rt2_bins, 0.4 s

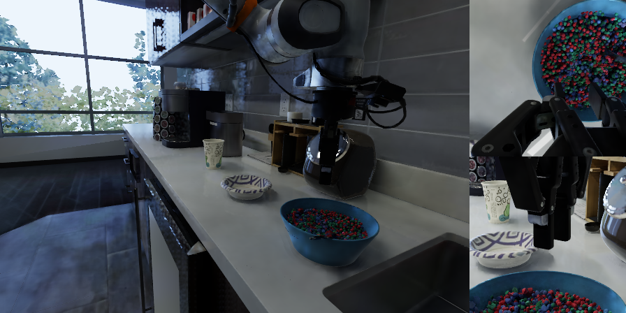R 494 -381 133, -1 0 -100, -99 -14 1, 32. Camera -10 -441 275, 86 45 -22, 47 -88 3

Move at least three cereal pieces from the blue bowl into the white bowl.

0 130 128 112 129 126 130 160
